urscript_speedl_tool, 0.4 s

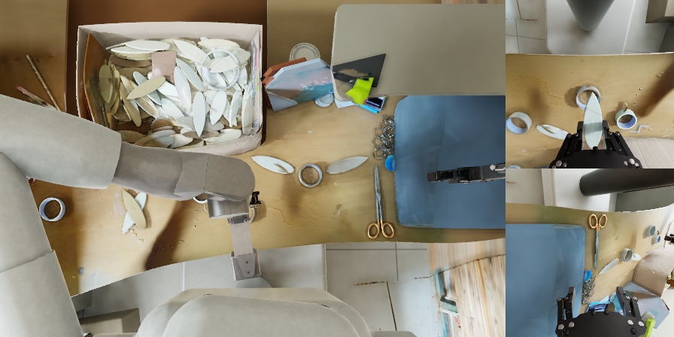R 388 862 133, -58 81 1, -81 -58 -4, 68. L -30 904 84, 0 100 -1, -99 0 -16, 29. Camera 988, 0 98 17, 100 0 0

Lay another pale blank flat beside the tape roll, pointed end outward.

speedl(in_tool([0.000, 0.000, 0.000, 0.00, 0.00, 0.00]), a=5) # right
rq_move(1) # right
speedl(in_tool([0.006, -0.054, 0.019, 0.00, -0.01, 0.35]), a=5) # left
rq_move(196) # left
